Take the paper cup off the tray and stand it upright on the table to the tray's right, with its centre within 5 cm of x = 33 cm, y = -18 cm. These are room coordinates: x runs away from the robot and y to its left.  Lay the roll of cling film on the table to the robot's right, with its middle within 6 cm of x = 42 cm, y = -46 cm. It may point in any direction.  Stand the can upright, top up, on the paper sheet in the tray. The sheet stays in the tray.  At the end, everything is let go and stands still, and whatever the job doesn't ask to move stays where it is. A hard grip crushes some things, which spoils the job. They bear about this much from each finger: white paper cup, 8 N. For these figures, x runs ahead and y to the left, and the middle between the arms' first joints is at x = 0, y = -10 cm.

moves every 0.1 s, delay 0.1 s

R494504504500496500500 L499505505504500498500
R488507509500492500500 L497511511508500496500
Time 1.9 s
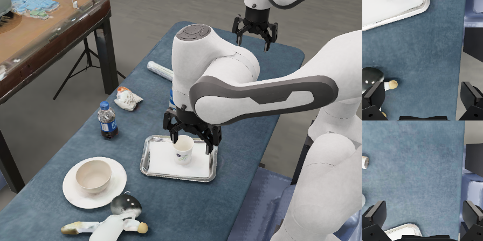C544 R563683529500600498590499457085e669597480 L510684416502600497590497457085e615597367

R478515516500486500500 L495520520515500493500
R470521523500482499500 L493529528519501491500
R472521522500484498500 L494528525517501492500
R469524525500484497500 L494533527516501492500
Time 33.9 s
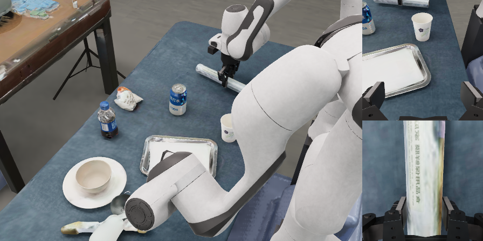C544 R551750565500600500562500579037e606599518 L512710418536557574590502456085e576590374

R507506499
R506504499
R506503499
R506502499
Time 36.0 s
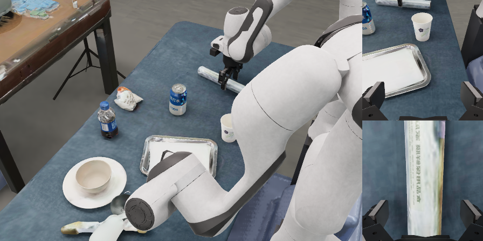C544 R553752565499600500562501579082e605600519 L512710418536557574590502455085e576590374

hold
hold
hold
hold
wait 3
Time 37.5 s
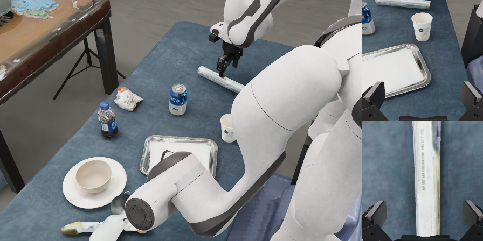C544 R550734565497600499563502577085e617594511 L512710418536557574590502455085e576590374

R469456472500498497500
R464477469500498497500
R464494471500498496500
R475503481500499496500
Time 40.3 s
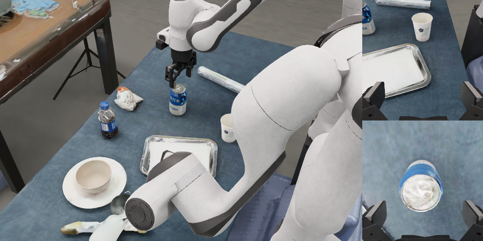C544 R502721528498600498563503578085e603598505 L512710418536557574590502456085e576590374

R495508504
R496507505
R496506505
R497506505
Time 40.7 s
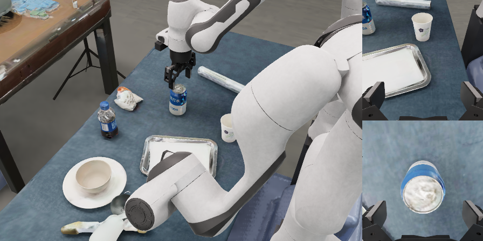C544 R502722528498600499563502578085e602598506 L512710418536557574590502456085e576590374

R497506504
R499505502
R500503502
hold
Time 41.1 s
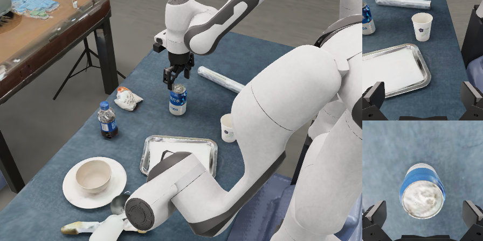C544 R501723529499600500562500578085e600599506 L512710418536557574590502456085e576590374

R501498501
R501497501
R501498500
R501499499
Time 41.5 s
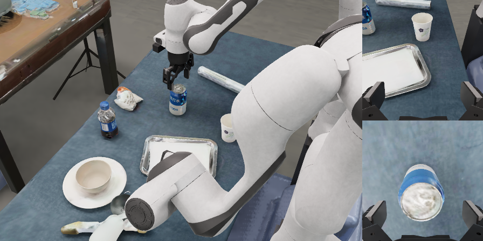C544 R501723529500600500562500578085e599600507 L512710418536557574590502456085e576590374

R502499499
R502499499
R502499499
R502499499
R502499500
R502499500
R502499500
R502499500
R502499500
R502499500
R502499500
R500505499
R497510499
R496521499
R495530500
R493536500
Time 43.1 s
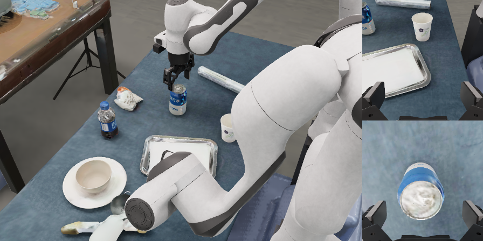C544 R501725529501600500562500578085e599600507 L512710418536557574590502456085e576590374

R492540501
R491535501
R491529501
R491520502500501502460
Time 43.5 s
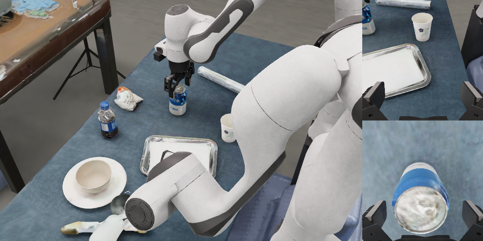C544 R502733529502600499562500579085e595602508 L512710418536557574590502456085e576590374

R491513502500501503460
R491509503501501503460
R491507503501501503460
R492507503501501502460
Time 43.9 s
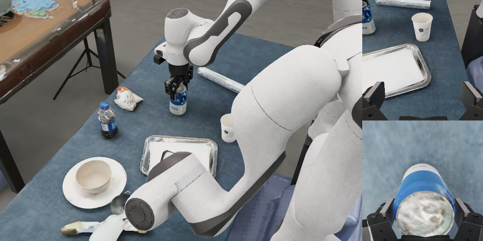C544 R501735528501600499562500579062e594603509 L512710418536557574590502456085e576590374

R493508503500501502460
R493508502500501502460
R493507503500501502460
R494507502
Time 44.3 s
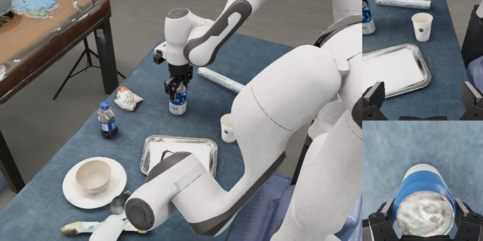C544 R501735529501600499562500579061e594603509 L512710418536557574590502456085e576590374

R494507502
R495507501
R496507501
R496499501
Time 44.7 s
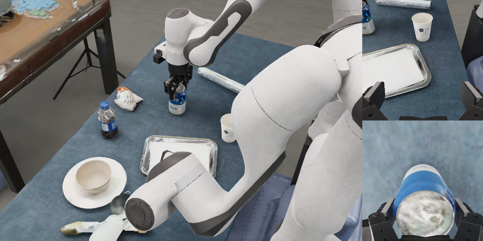C544 R501735529500600499562501578061e594603509 L512710418536557574590502456085e576590374

R496492501
R496478501
R496464501
R497456500
R499449499
R502456498
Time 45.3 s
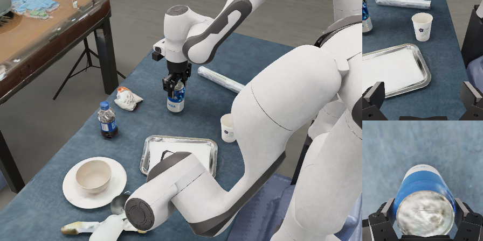C544 R499731530499600500562501578061e595603509 L512710418536557574590502456085e576590374

R503466497
R504476496
R504483495
R504485495
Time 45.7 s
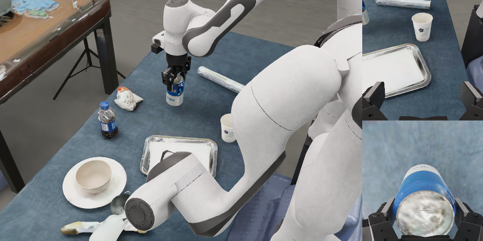C544 R499725530498600501562500578061e598601508 L512710418536557574590502456085e576590374

R504485495
R502485495
R501487496
R500492498
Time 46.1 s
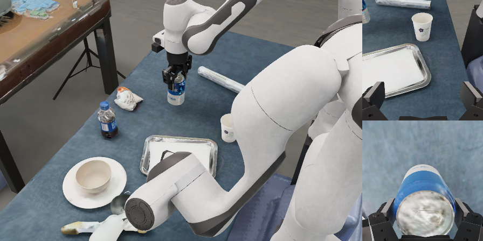C544 R499723529499600500563501578061e599600507 L512710418536557574590502456085e576590374

R500497500
hold
R500504501
R500504500
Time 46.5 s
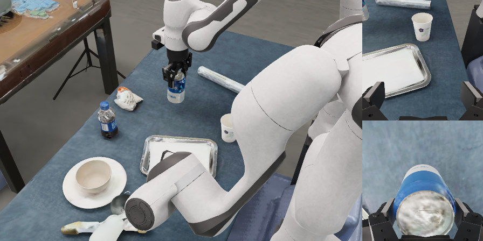C544 R500721529499600499563501578061e600599507 L512710418536557574590502456085e576590374

R499504499
R499504499
R499504499
R499504500
R499503500
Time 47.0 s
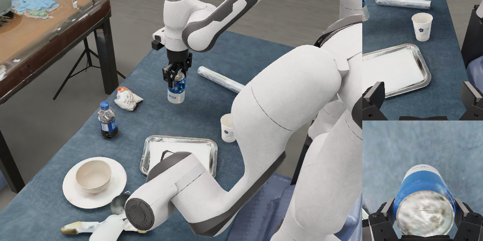C544 R500721529500600499562501578061e600599507 L512710418536557574590502456085e576590374

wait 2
R498499501
R498499501
R498499493
R498499486
R499499471
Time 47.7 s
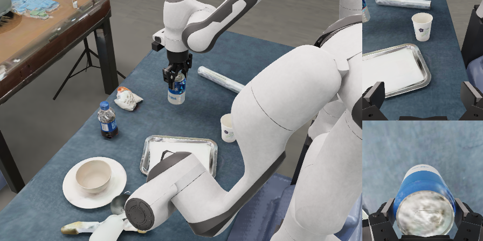C544 R500722528500600499562501578061e600599507 L512710418536557574590502456085e576590374

R500499459
R501499465
R504499462
R506499461
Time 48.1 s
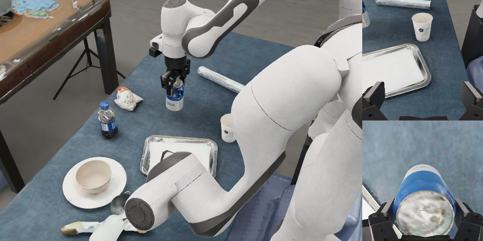C544 R498722519500600498561502579061e599599505 L512710418536557574590502456085e576590374

R507498459
R508497454
R509495452
R509495452
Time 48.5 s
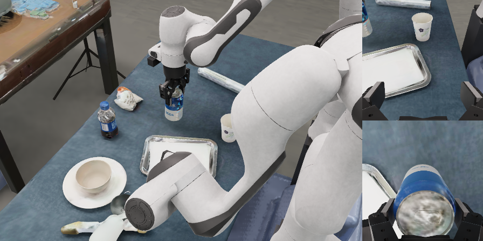C544 R498723506500600497561502579061e599599502 L512710418536557574590502456085e576590374

R509495453503501501490
R509495453503501501490
R509495455503501501490
R509496456503501501490
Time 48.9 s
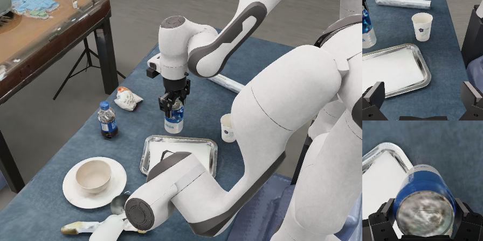C544 R498723490500600496561503579061e599599498 L512710418536557574590502456085e576590374

R508497457503502501490
R508498459504502501490
R507507464504501501490
R506514471504501501490
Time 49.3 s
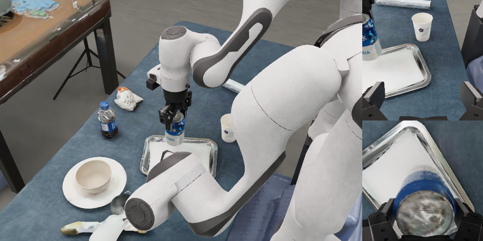C544 R499722476500600496562503579061e599599495 L512710418536557574590502456085e576590374

R504519478503501501490
R503518488503501501490
R501519495503501501490
R501518499503501501490
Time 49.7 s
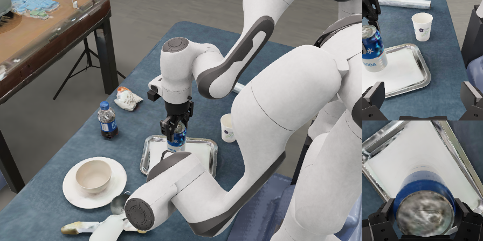C544 R500726468500600497562502579061e597600493 L512710418536557574590502456085e576590374

R501518501503501501490
R501516501503501501490
R501515501503500501490
R501511501503500501490
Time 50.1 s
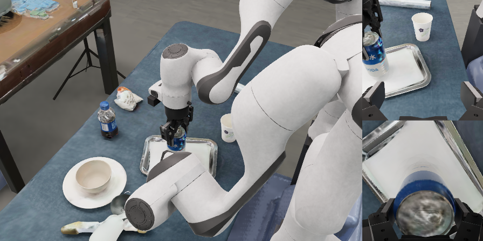C544 R500730467501600497562502578061e594601493 L512710418536557574590502456085e576590374

R501510501503500501490
R501510502503501502490
R501511502503501502490
R501510502503500501490
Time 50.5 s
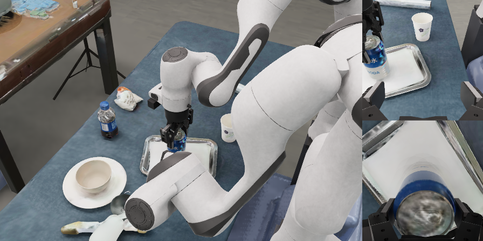C544 R500733467501600496562502578061e593602494 L512710418536557574590502456085e576590374

R502508503503500501490
R502505503504500501490
R502504503504500501490
R502504503503500501490
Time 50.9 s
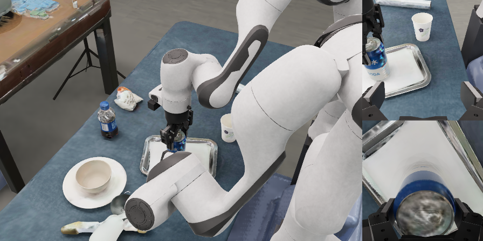C544 R500734467500600497562502579061e592603494 L512710418536557574590502456085e576590374

R502504503503501501490
R502504503
R502504503
R502503504
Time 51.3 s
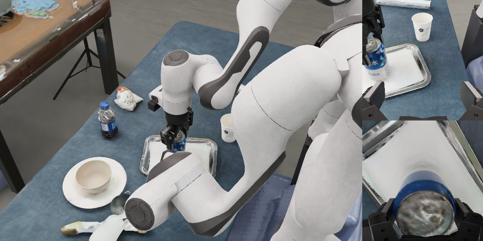C544 R500734467500600499562501578061e592603493 L512710418536557574590502456085e576590374

R502503504
R502503504
R502503504
R502503504
R502503504
R502503503500500500524
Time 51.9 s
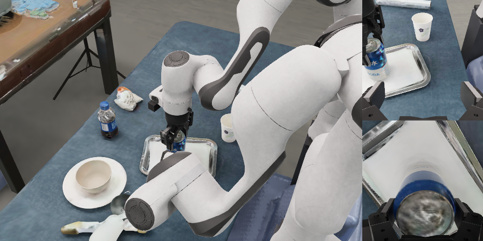C544 R500734467499600499562501578061e592603493 L512710418536557574590502456085e576590374

R503503503500500500524
R503503503500500500524
R503502502500500499518
R502500498500499499509
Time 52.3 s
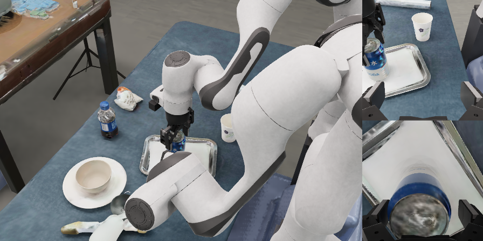C544 R500735468499600500563501578080e592603493 L512710418536557574590502456085e576590374

R500498496
R500498496
R500498496
R500498497
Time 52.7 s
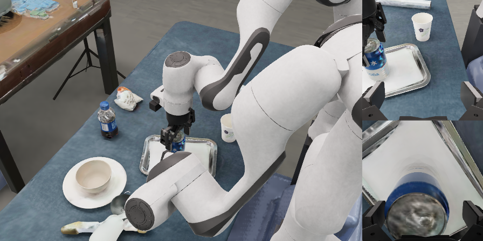C544 R501735468499600500563501578085e592603493 L512710418536557574590502456085e576590374

R499498499
hold
R499498501
R499492501
R500486501
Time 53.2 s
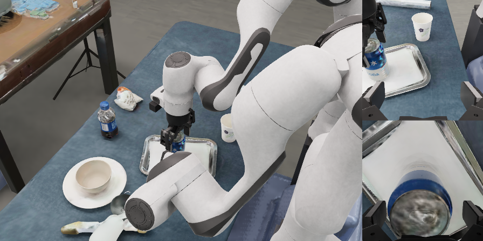C544 R500735467499600500562501578085e592603493 L512710418536557574590502456085e576590374

R500474501
R501462501
R502453501
R503447500
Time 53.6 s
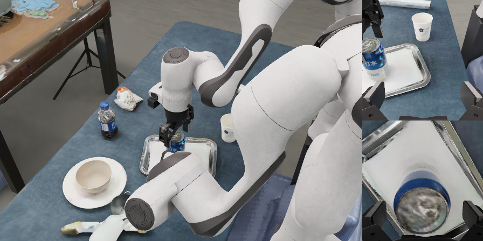C544 R499729468499600501562500579085e595601493 L512710418536557574590502456085e576590374

R505452500
R506459499
R506474499
R506487499
